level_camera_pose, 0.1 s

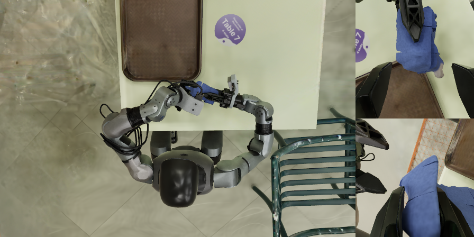R 58 1183 -189, -97 2 24, 10 95 30, 23. L 11 1138 -187, 49 87 -10, -41 13 -90, 65. Camera 1361, -3 97 -23, 100 3 0
R515796203403502524510595530023 L503785203549587490459513410065

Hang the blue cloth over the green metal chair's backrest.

R515794203403502524509595530000 L501783203548587488458511410066
